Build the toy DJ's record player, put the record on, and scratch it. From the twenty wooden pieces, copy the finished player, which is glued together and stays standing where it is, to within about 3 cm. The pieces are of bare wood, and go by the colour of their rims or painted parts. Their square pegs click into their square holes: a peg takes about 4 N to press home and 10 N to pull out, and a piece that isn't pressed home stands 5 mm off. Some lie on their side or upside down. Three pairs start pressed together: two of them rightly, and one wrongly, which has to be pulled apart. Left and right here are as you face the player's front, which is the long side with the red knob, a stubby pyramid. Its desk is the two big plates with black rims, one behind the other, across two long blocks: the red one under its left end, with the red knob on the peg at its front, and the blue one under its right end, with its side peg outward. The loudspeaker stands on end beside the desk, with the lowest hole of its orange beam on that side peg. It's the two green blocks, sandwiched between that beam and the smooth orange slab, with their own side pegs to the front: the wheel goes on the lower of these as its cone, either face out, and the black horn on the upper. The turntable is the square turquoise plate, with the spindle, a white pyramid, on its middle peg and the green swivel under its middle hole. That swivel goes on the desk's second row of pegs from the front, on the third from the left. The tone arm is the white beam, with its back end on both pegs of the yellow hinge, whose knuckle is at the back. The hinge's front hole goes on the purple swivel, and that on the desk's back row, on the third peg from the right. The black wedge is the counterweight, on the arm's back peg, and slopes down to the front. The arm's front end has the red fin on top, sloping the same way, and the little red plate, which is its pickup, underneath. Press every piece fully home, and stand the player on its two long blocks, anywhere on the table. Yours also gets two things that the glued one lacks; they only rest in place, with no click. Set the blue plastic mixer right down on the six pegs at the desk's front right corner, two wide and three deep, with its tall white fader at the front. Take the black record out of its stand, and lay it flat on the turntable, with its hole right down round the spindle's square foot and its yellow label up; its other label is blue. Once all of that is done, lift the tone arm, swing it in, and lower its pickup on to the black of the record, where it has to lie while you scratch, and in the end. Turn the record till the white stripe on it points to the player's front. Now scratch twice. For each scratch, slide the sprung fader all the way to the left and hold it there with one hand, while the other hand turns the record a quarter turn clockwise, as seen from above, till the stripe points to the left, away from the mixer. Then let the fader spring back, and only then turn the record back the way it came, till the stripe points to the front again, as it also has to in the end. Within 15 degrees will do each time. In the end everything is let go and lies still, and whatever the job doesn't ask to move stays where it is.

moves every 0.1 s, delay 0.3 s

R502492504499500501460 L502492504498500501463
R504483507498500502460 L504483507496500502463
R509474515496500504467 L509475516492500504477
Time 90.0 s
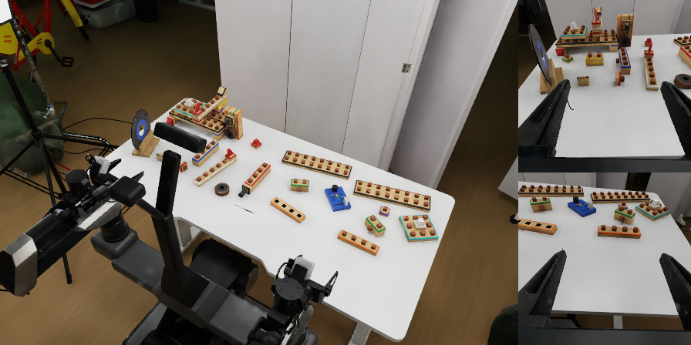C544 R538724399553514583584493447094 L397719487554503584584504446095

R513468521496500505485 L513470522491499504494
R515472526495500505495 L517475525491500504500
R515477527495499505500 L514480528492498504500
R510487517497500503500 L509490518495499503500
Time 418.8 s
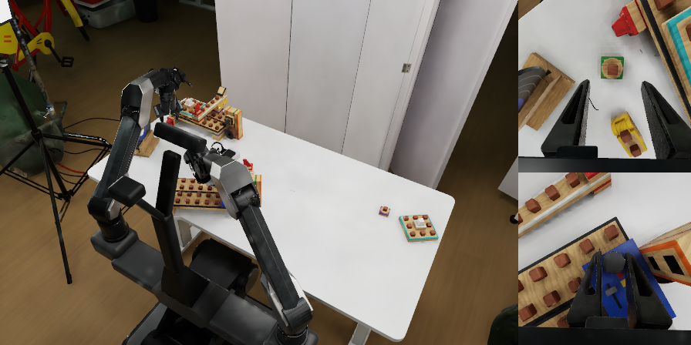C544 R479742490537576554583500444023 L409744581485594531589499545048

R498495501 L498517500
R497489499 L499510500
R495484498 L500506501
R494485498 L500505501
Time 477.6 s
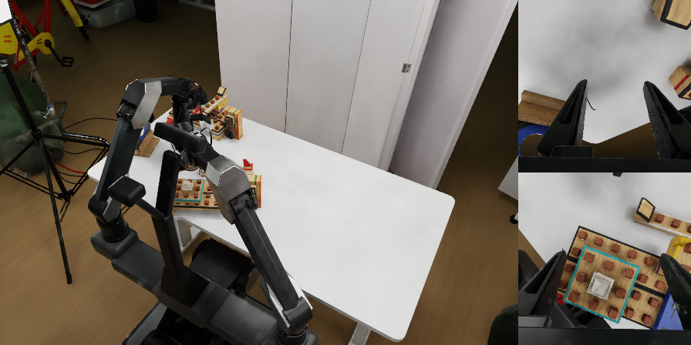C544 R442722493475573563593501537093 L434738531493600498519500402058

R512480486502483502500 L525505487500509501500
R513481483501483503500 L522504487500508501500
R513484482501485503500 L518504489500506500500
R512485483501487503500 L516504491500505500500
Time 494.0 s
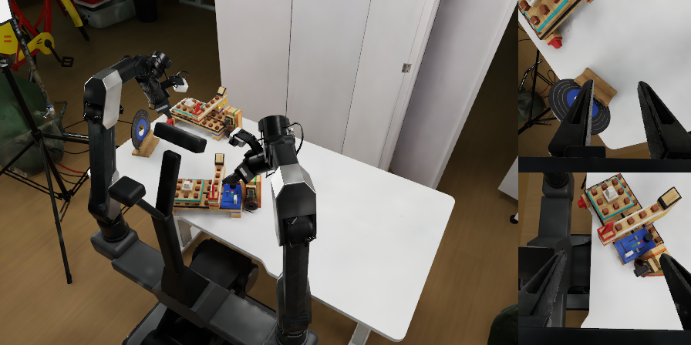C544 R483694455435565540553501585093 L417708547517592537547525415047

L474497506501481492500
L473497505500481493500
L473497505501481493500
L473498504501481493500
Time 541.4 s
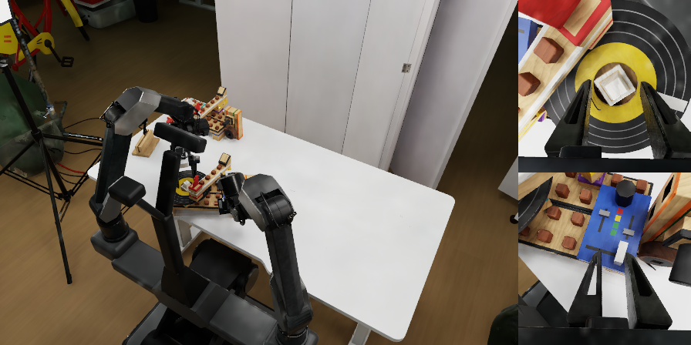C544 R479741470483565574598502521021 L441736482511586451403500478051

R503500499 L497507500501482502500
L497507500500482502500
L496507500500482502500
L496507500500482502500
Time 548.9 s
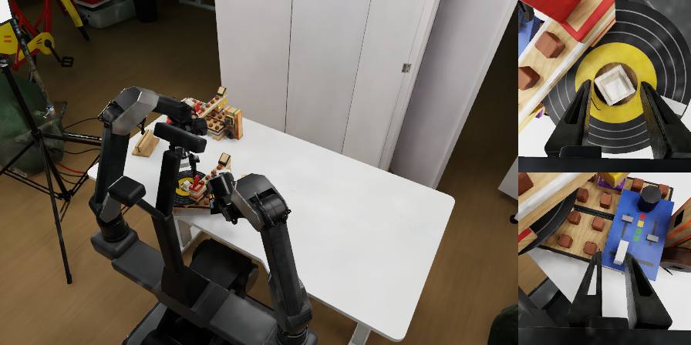C544 R474742470483565574598502521021 L441736482513586451403501476051

R516497500 L498507502
R511497500 L498507502
R508497500 L498507502
R508497500 L498507502
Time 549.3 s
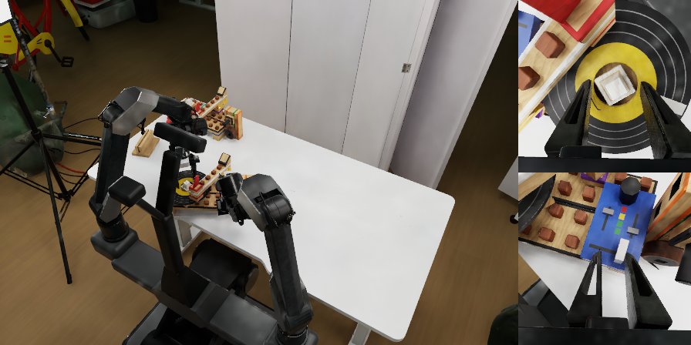C544 R479742470483565574598502522021 L441736482513586451403501476051

R507497500 L498507502
R507498500 L498507502501493503500
R506499500 L498507501501485503500
R504500500 L497507501501482502500
L497507500500482502500
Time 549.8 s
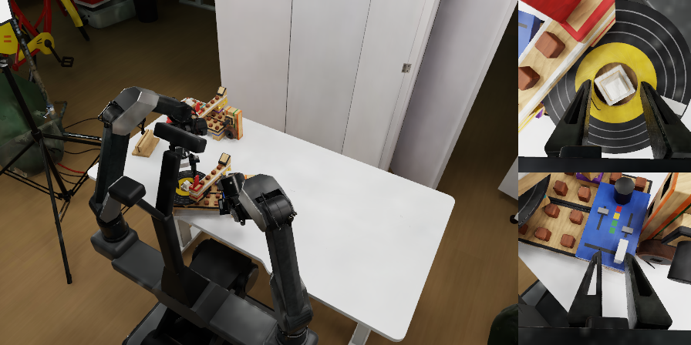C544 R479741470483565574598502521021 L441736482514586452404500472051

L497507500500482502500
L496507500500482502500
L496507500500481502500
L496507500500481502500
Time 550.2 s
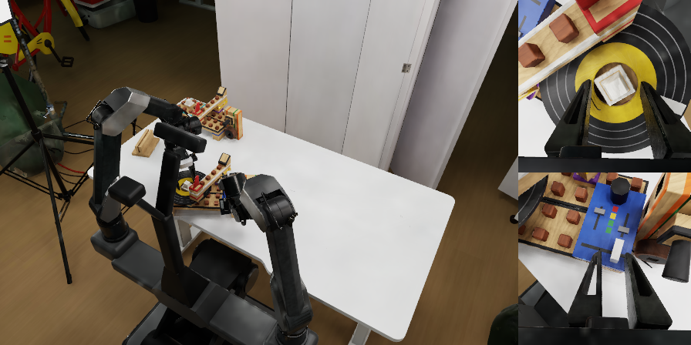C544 R480741470483565574598501521021 L441736481526587457415500447051

L495507499500482503500
L495508499500481503500
L495508499500481503500
L494508499501482504500
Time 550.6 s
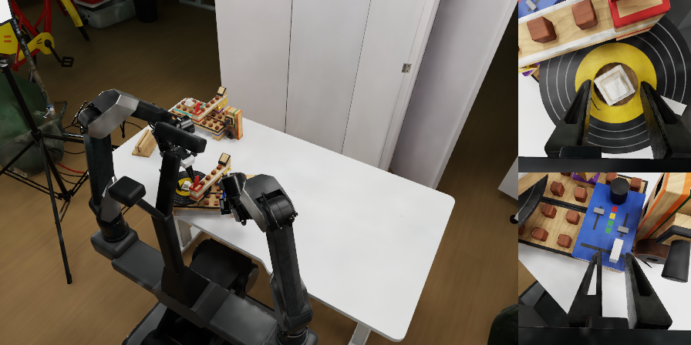C544 R480741470483565574598501521021 L441736481538586466434499425051

L493509499501482504500
L493509499501482504500
L493509498500481505500
L493510498500481505500
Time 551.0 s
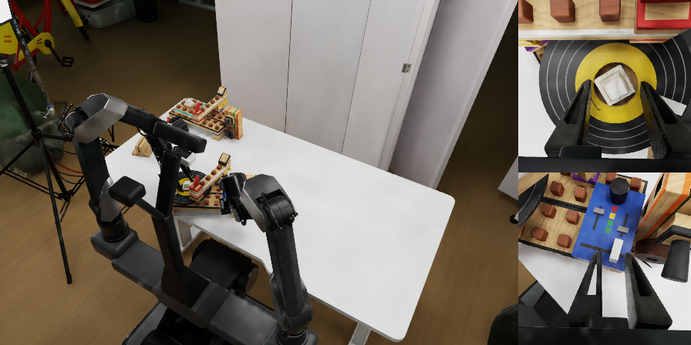C544 R480741470483565574598501521021 L441736481546586477457499410051

L492510497500482505500
L491510497500482505500
L491511497500482506500
L491511496499482506500
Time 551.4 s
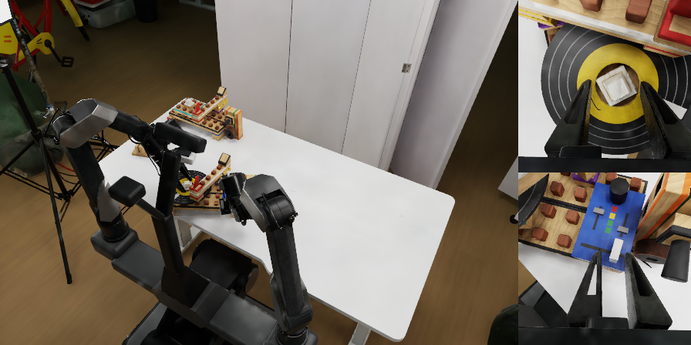C544 R480741470483565574598501521021 L441736482550586491484499401051

L490511496499482506500
L490511496499482506500
L490511495499482506500
L490512495499482506500
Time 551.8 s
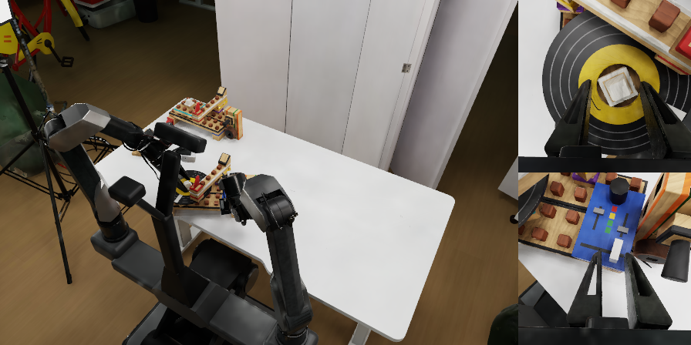C544 R480741470483565574598501521021 L441736482551586505512499401051

L490512495499490506500
L490512495499499506500
L490511495498500506500
L490512495498500506500
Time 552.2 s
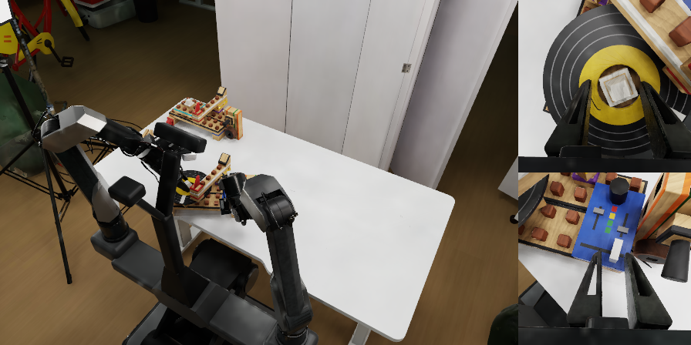C544 R480741470483565574598501521021 L441736483548586517535499406051

L490512495498500506500
L490512495498501506500
L490511495497501506500
L490511496497500506500
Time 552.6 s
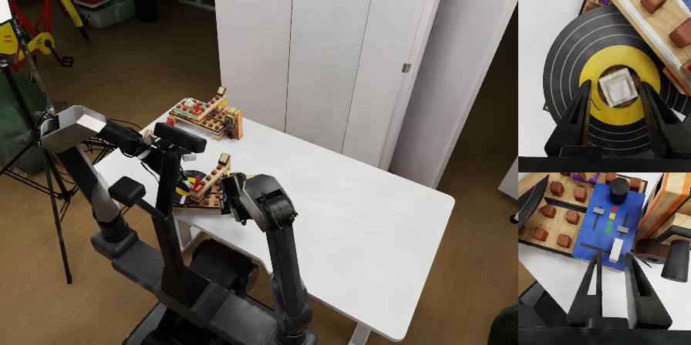C544 R480741470483565574598501521021 L441736482548586518535500406051

R500490501500500500513 L493503497498500504500
R499480501500500500513 L496495497499501503500
R505470499502500501508 L500481499499501501500
R511467494 L505468501500500498500
R517476490 L500465509501500497500
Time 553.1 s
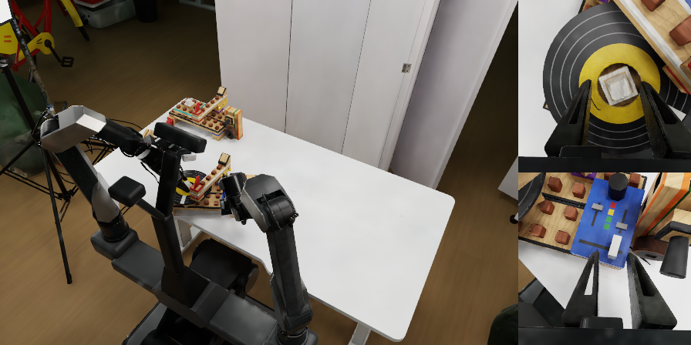C544 R481739469484566573598501520032 L440736482545587517535500406051

R517483489 L489470515
R516492488 L485481517
R514496488 L487487515
R512497490 L488493512
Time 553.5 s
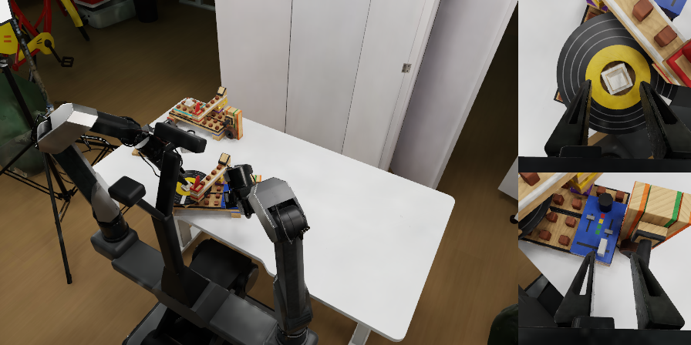C544 R486729466484564575598501520034 L438725484546588516533500406051

R511498492 L489494510
R508498493 L490494508
R507499493 L491494507
R506499494 L493495506
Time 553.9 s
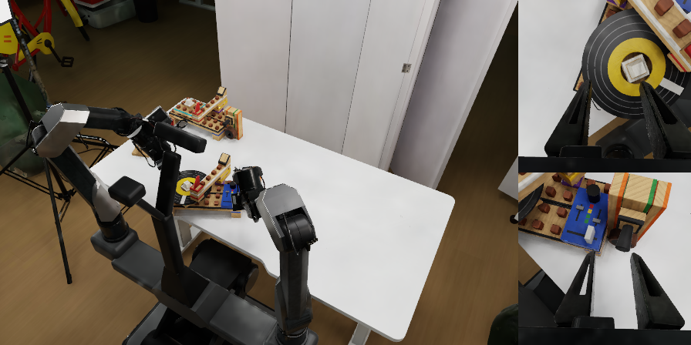C544 R491728462484564575598501520034 L434722489546587516534499406051

R506499494 L494496505
R505499494 L494497504
R505499494 L494497504
R505499495 L495496504
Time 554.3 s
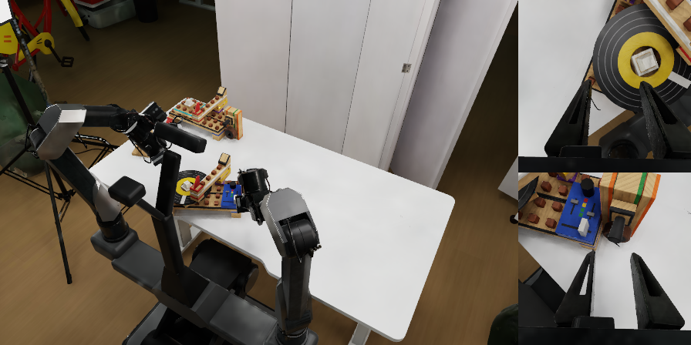C544 R494728460484565575598501520034 L431720491546587516534499406051

R505499495 L495496504
R502500497 L494496504
L494497504
L497497502
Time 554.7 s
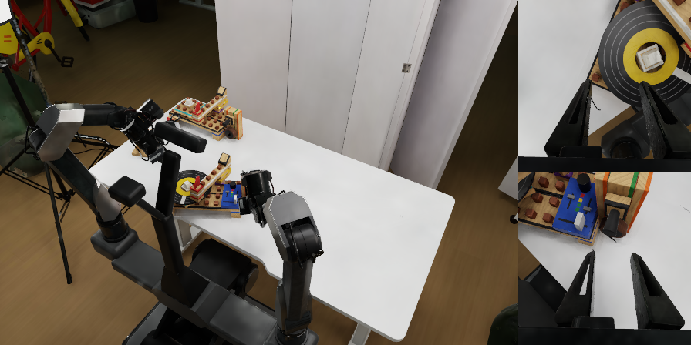C544 R496727458484564575598501520034 L429719492546587516534499406051

L499498501
hold
hold
hold
